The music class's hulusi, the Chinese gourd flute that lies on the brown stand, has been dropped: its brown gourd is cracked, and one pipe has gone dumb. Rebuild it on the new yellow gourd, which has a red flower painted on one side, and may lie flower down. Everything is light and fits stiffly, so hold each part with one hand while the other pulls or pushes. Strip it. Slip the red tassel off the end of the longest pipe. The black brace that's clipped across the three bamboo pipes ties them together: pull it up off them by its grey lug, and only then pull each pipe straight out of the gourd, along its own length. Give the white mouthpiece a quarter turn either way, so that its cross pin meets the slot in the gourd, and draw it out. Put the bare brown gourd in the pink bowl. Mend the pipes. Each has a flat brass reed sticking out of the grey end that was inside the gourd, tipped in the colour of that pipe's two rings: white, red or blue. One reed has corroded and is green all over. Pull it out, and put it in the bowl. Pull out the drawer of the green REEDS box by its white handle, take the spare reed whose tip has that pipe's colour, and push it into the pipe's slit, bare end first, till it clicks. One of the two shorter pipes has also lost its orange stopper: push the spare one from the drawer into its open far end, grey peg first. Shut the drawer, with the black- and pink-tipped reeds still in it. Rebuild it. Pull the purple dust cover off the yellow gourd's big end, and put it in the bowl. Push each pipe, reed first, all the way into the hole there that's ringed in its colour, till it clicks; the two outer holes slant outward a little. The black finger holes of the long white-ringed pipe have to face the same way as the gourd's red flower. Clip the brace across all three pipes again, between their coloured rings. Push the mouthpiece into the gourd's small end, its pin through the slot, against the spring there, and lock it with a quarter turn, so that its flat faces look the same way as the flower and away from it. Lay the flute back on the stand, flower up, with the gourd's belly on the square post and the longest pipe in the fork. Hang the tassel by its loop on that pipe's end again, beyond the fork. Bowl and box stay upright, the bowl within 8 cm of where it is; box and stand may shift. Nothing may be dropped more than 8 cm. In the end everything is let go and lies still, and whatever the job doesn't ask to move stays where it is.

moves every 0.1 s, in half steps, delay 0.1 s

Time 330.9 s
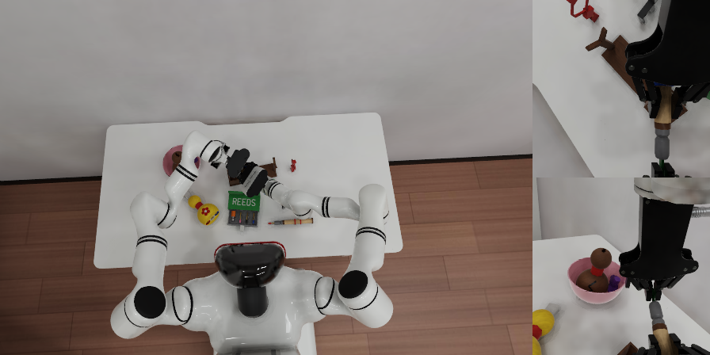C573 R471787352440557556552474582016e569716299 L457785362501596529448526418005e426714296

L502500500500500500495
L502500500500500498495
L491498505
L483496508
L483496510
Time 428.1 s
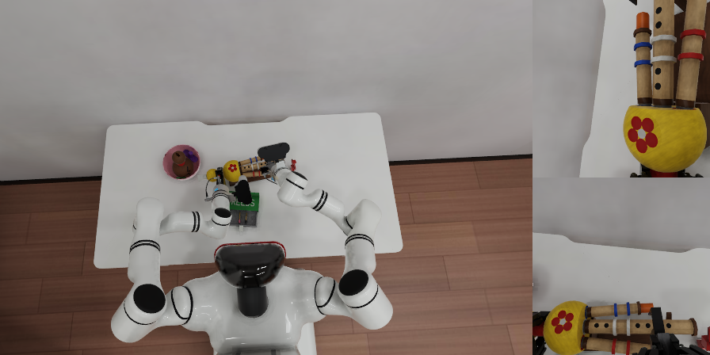C573 R499787355484586548596503527012e559729293 L452806354487570570515571431030e417720290

R447502513500504498490
R461502512
R467500511500504500490
R481500508
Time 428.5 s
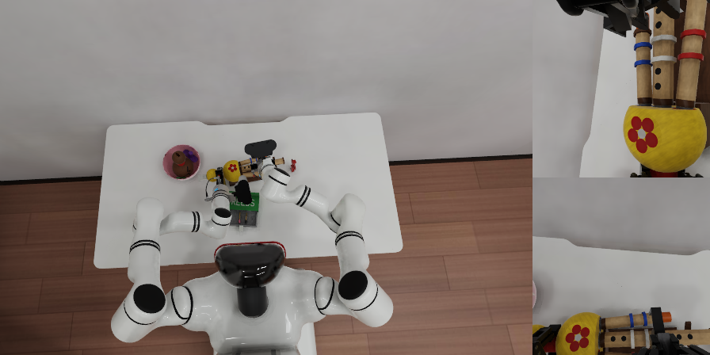C573 R491788358487587548597501524012e550727296 L452806354487570570515571431030e417720290

R484504504e493482515
R487508505e495480516
R489508507502500496490
R489510505
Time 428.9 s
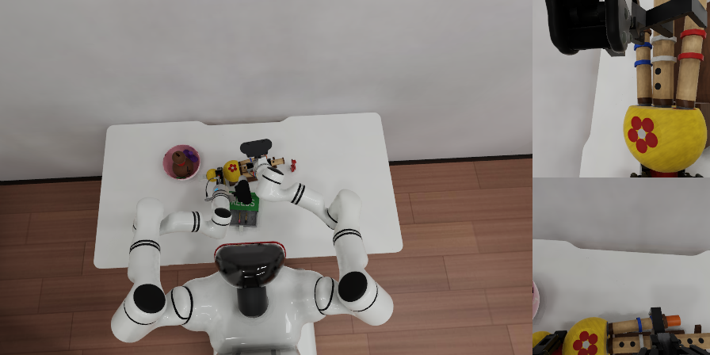C573 R488789359488587548598501522013e547724298 L452806354487570570515571431030e417720290

R484510502
R488508503
R490506503e493484509
R494504501e497484510
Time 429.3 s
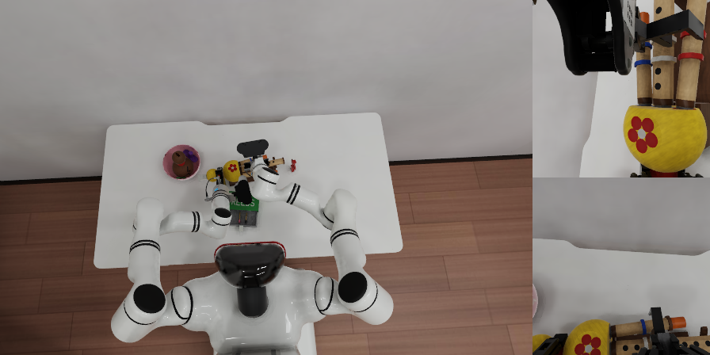C573 R486792359489587549598500522013e545724298 L452806354487570570515571431030e417720290

hold
hold
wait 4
R498504500
R498508500
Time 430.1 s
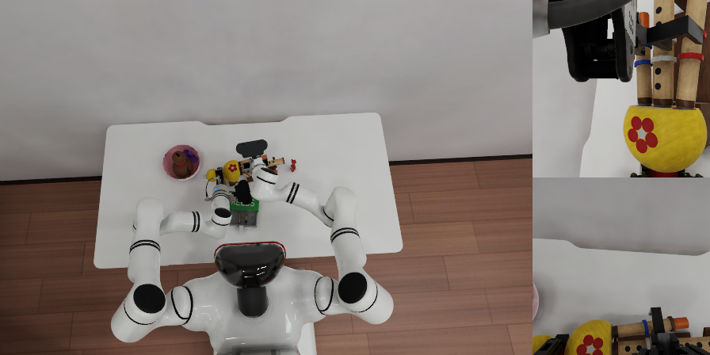C573 R486792360489587549598500522013e545722299 L452806354487570570515571431030e417720290

R498514500
R500516500
R500510498e501490506
R500510498e501488508
